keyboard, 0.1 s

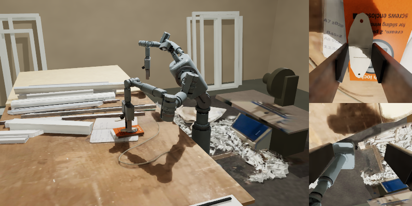R -63 656 2516, 0 100 0, 4 0 100, 87. L -170 776 1635, -1 100 0, -36 0 93, 36. Base. Head 24 58. Camera 830, 0 34 94, 100 0 0

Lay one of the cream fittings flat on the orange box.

L> a1 x5
